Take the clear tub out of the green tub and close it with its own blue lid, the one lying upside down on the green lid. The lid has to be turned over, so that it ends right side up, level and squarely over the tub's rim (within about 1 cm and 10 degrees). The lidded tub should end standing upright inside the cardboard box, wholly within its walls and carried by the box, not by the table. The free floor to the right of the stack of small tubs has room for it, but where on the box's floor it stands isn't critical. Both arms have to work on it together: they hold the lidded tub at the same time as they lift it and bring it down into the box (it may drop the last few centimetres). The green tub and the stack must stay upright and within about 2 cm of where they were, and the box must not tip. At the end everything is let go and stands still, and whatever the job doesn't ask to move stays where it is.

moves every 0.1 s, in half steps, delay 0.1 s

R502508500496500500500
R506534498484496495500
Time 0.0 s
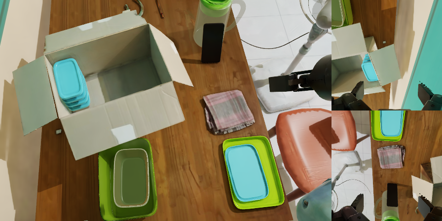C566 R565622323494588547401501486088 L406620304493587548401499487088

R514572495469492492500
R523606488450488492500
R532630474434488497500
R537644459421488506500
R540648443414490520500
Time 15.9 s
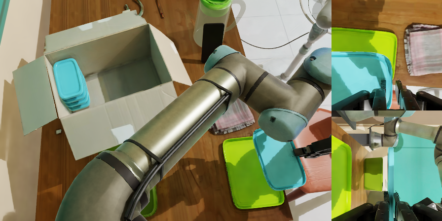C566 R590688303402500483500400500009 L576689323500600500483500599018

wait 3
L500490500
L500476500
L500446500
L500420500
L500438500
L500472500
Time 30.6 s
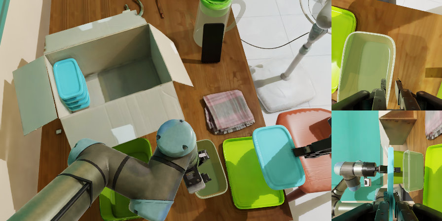C566 R590688303401501483501600500009 L517705295515599501410515459018

L494490498491458489500
L496490498491458491500
L494490498491458491500
L494490498491460491500
L494490498489458491500
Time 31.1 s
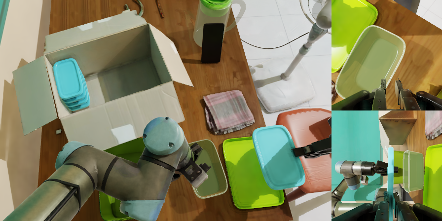C566 R590688303401501483501600500009 L515702295522597501430517431018

L494490498489458491500
L494490498489458491500
L494490498491460489500
L494490498491458489500
L494490498491458491500
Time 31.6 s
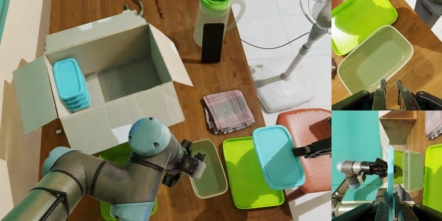C566 R590688303401501483501600500009 L514700294529596501457514411018

L494490498491458491500
L494490500491458491500
L494490500491458491500
L494490500491458491500
L494488498491460491500
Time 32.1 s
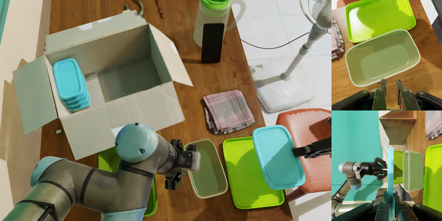C566 R590688303401501483501600500009 L512698294535594505490509401018

L494490498491458491500
L494490498491458491500
L494490500491458489500
L496492500494474494500
L500496500496490498500
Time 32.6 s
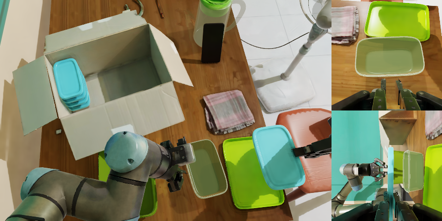C566 R590688303401501483501600500009 L511695294539591510523501403018

hold
hold
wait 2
R490504501
R467514508500498494491
R433528513499496486491
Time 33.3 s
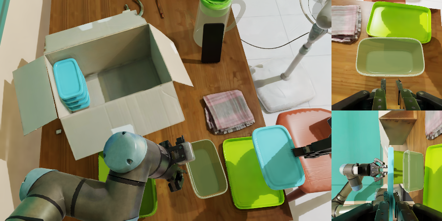C566 R589689303402501483501600500009 L511695294539591510525500403018

R401538517499494480491
R379542513499494480491
R365538508503494480491
R362532498503494482491
R363522488505494484491
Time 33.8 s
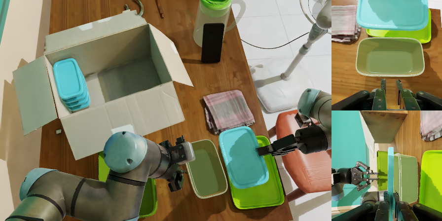C566 R565697306404515479516599501009 L511695294539591510525500403018

R375514479505496490491
R394504472506496494491
R422500474
R451498480
R478498492
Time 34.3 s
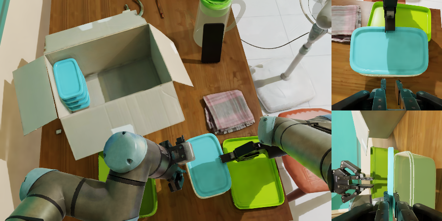C566 R540699301405522476522597505009 L511695294539591510525500403018

R494500498
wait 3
R502504500
R504506500
R506510500500498500491
R504508500
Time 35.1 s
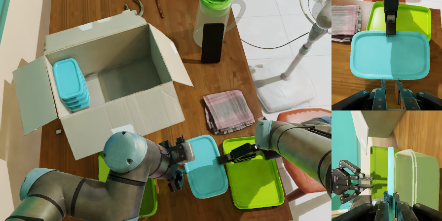C566 R539700300405522476522598505009 L511695294539591510525500403018

R504508500
R502504500
R502506500
R502506500
R502508500
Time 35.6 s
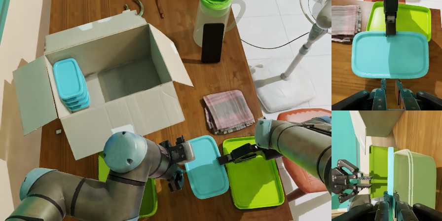C566 R540701300406522475522598505009 L511695294539591510525500403018

R500506500
R500506500
R500506500
R500506498
R502506498
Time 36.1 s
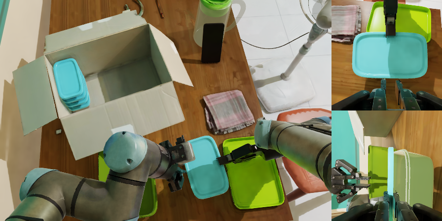C566 R540702300406522475522597505009 L511695294539591510525500403018

R502504500
R504504500
R506502502
R506502500
R504500500
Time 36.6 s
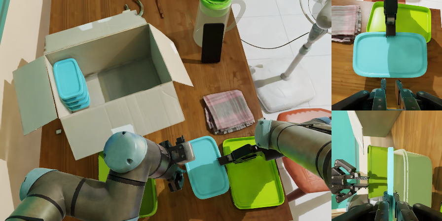C566 R541703301406522476522598505009 L511695294539591510525500403018

hold
hold
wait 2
R502500500502498500514
R502500500500498500508
R500500500500500500508
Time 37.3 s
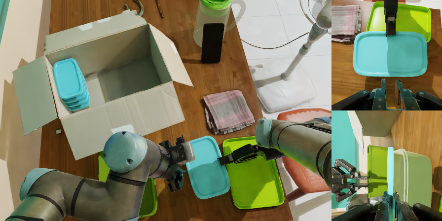C566 R541703300406522475522597506014 L511695294539591510525500403018

hold
hold
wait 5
R504500502
R508500503
R510500503
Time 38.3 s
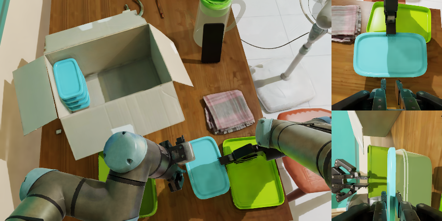C566 R541703301406522475522597506017 L511695294539591510525500403018

R510502501
R508502503
R508502503
R506502500
R506502500
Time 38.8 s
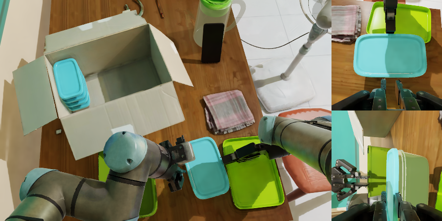C566 R543703301406522475522597506017 L511695294539591510525500403018

R504502500
R504500502
R506500500
R506500500
R506502500
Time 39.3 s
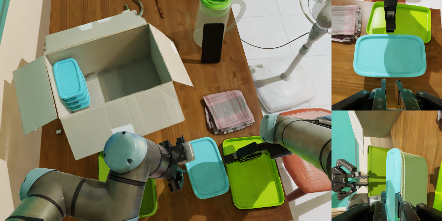C566 R544703301406522475522597506017 L511695294539591510525500403018

R504502500
R506502500
R506502500
R506502502
R502502500
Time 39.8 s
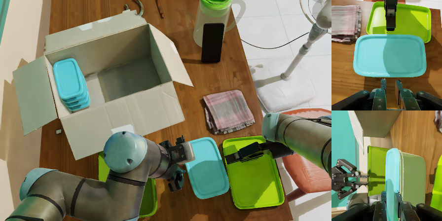C566 R546703302406522475522597506017 L511695294539591510525500403018

hold
hold
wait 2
L500512500500500500482
L502524500500500500482
L502534498500500500483
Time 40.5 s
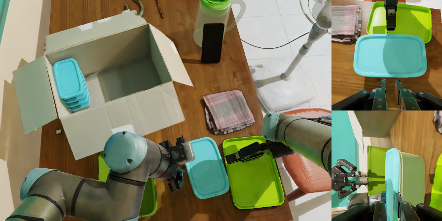C566 R546703302406522475522597506017 L511696294539591510525500403011

L502534498
L502534498
L502532500
L502524500
L502522498
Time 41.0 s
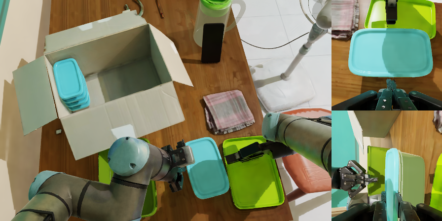C566 R546703302406522475522597505017 L512703294539591510525500403000

L502522498
L502524498
L502522500
L502518498
L502516498
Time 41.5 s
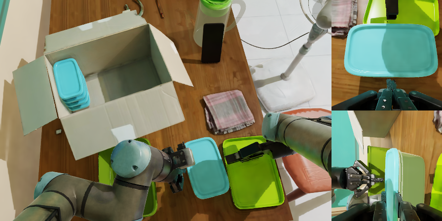C566 R546703302406522475522597505017 L512708294539591510525500403000

L502514498
L500516500
L500514500
L500512498
L500510498
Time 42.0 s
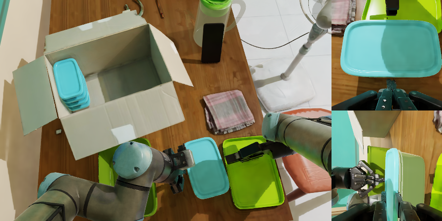C566 R546703302406522475522597505017 L513711294539591510525500403000

L500510498
L500510500
L502508500
L500506498
L502502498
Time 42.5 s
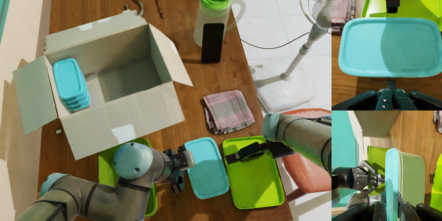C566 R546703302406522475522597505017 L513713294539591510525500403000

L502502500
L506500502
L506500502
L506500502
L504500500
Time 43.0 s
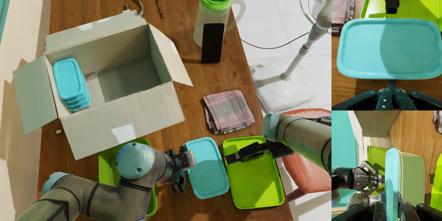C566 R546703302406522475522597505017 L514713294539591510525500403000

L504500502
L504500502
L506500502
L506500502
L506500502
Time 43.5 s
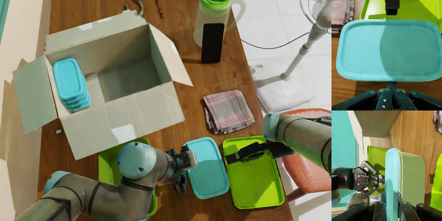C566 R546703302406522475522597505017 L515713294539591510525500403000

hold
hold
hold
hold
R494504500505500484540 L500502500
R488508497508500471540 L500506500
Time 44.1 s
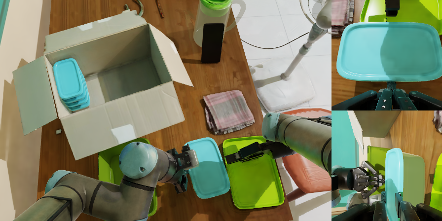C566 R546703302406523475522597506018 L515713295539591510525500403000

R484508497511500459540 L500508500
R484510497509500461540 L500510498
R482510497511500461539 L500510498
R482512495511500461527 L500510496
R482512495511500461513 L500508498
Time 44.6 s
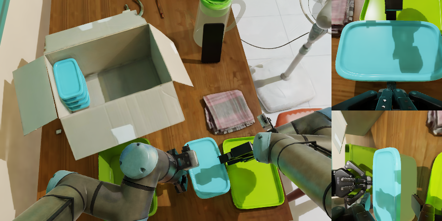C566 R542706301417551478550586513076 L516715295539591510525501403000

R484512497509500463500 L500508498
R488508499506500474500 L498506498
R490508499506500478500 L498506498
R490510497505500480500 L498506498
R488510497508500476500 L500506500
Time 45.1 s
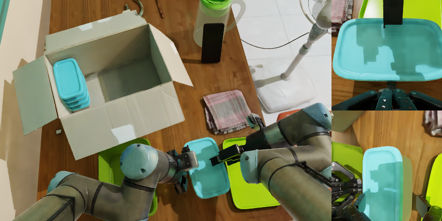C566 R539708300432571482568571517083 L516716295539591510525500403000

R490508497505500482500 L500506498
R492506499505500484500 L500504498
R494506500503500486500 L500504498
R492506499505500484500 L500504498
R494506498503500486500 L500504498
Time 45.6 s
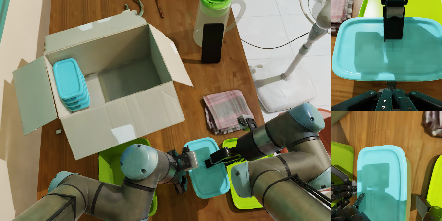C566 R537710300442580485578560520083 L516717295539591510525500403000

R494504498503500488500 L498504498
R496504500503500490500 L498504498
R496502500503500492500
R496502500503500492500 L500502500500500498500
R496502500503502492500
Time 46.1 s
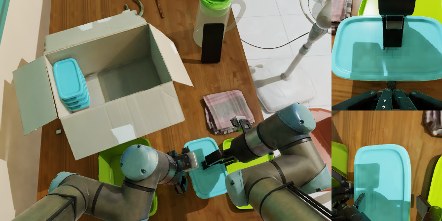C566 R536711299449585486582553521083 L516717295539591510525500403000

R496504500503502492500
R496504500503500492500 L500502500
R496502500502500494500
R496502500502500494500
R498502500502500494500 L500502500
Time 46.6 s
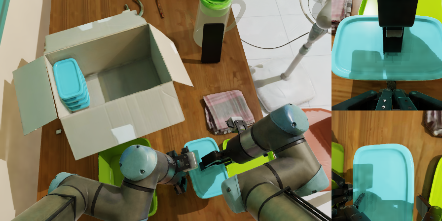C566 R535712299454588488585547522083 L516718295540591510525500403000

R496502500503500492500
R496502500503500492500
R496504500503500492500 L500502500
R498504500503500492500
hold
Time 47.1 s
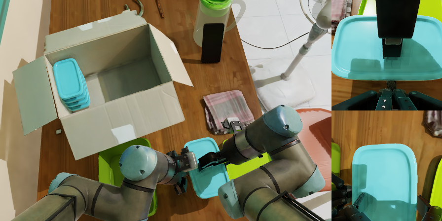C566 R534713299459591489588542522083 L516718294540591510525500403000

hold
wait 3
R498500500 L502502500
R496502498
R494504498 L504500500
R494504500
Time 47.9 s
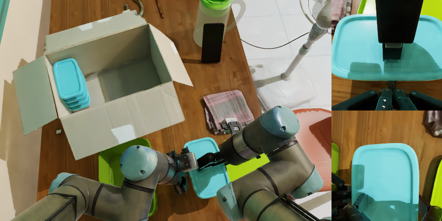C566 R533713299461591490589541523083 L516719294540591510525500403000

R494504500 L504500502498502502500
R496502500 L504500502
R496502498 L504500502
R496502500 L504500500
R494504500 L504500502
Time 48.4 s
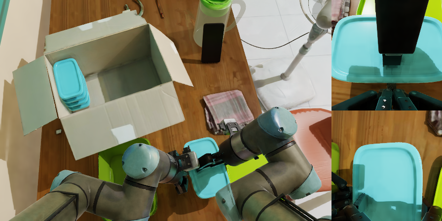C566 R532714299461591490589541523083 L516718295539592509524499403000

R494504500 L504500502
R496504498 L504500502
R496504500 L504500502
hold
hold
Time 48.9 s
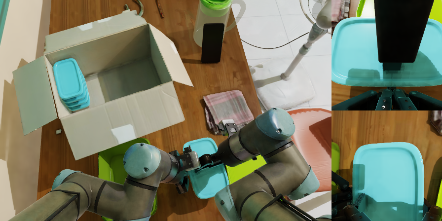C566 R531714298461591490589541523083 L517719295539592509524499403000

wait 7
R498496498 L504492500
R496490498 L506484502
R496468498 L506464502
R496450500 L506446504
R496420500 L504416504
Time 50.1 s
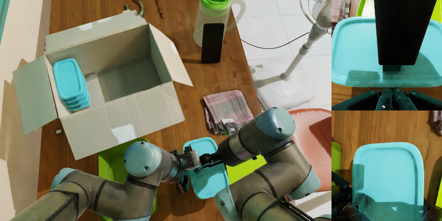C566 R531711298461592490589540522084 L517716294539592508524499403000

R496404500 L504400502
R496390502 L504386502
R496392502 L506388502
R485396513500498502500 L495392514502498498500
R474400524500494502500 L484396525502496498500
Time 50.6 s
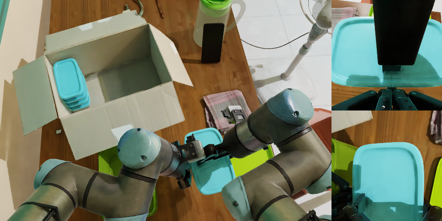C566 R531690298461592490589540522084 L517694295539592509524499403000

R455416545500490502500 L465412544502492498500
R444428556500488500500 L454424555500488498500
R435440565500486500500 L447436562500486498500
R435440565500486500500 L447436562502486498500
R435442565500486502500 L447438562502488498500
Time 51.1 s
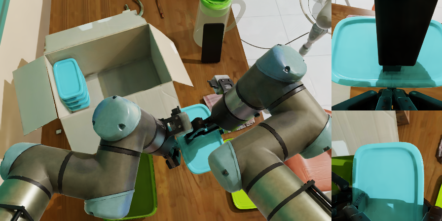C566 R521672310462592487587540529084 L507677305538592512532499405000

R435442565498486502500 L447436562502488498500
R448460550498488502500 L460454547500490498500
R463478533498492502500 L475474534502494498500
R474492520500494502500 L484488523500496498500
R474492522 L484488523502496498500
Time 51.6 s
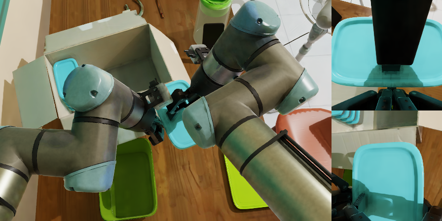C566 R510663322463592484584540536084 L497667316537592515540499408000

R472492522500494500500 L484488523
R474492522500494500500 L484488523502496498500
R479492519500494500500 L489488519
R477496516 L489492519500496498500
R477500518498496500500 L486494521500496500500
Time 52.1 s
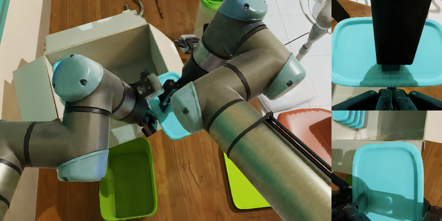C566 R506662327464592483583540540084 L493666320536592517543499410000

R472500522498494502500 L484496525500494500500
R472498522500492502500 L484494525
R472498522500494502500 L484496525502496498500
R472498522500494500500 L482494525502496498500
R476500520 L486496521
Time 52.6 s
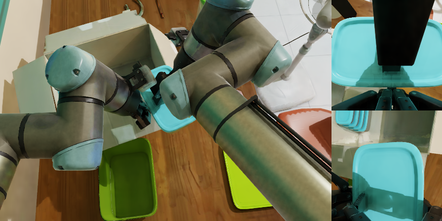C566 R501662332465592481581540543084 L488666325535592518546499411000

R477500518500494500500 L486496521500496498500
R476500520498494502500 L486496521502496498500
R472498522498494502500 L484494525502494498500
R472500522498494502500 L484494525502494498500
R472500522 L484496525
